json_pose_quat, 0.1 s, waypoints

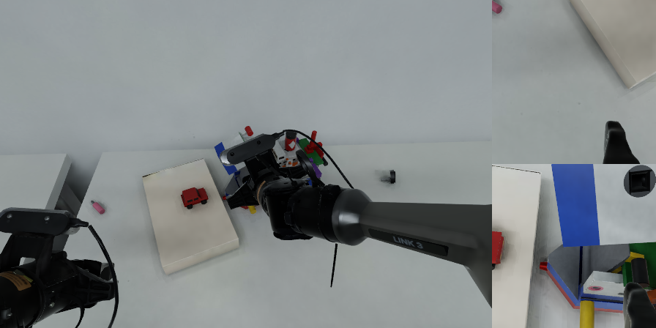R 424 19 131, 76 14 -64, 34 -92 20, 21. L 224 261 175, 60 -8 -79, -13 -99 0, 33. Camera 37 36 585, 68 1 -73, -1 -100 -3
{"right": {"position": [0.424, 0.019, 0.131], "rotation": [0.017, 0.882, 0.202, 0.426], "gripper": 0.021}, "left": {"position": [0.224, 0.261, 0.175], "rotation": [0.021, 0.945, -0.062, 0.321], "gripper": 0.033}}

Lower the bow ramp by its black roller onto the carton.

{"right": {"position": [0.431, 0.017, 0.127], "rotation": [0.021, 0.881, 0.190, 0.433], "gripper": 0.020}, "left": {"rotation": [0.019, 0.945, -0.061, 0.321], "gripper": 0.034}}
